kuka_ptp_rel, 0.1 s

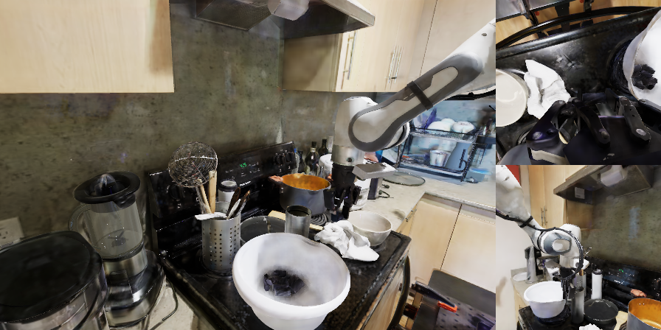R joints 21 -9 -24 -144 1 133 11, 433 -12 176, -7 5 -100, 27 96 3, 39. Camera 192 677 548, 64 -71 -31, -74 -68 3

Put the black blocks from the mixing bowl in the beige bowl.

PTP_REL {A1 -0.54, A2 0.01, A3 -0.60, A4 -0.13, A5 0.27, A6 0.32, A7 -1.10}
GRIP(0.0)
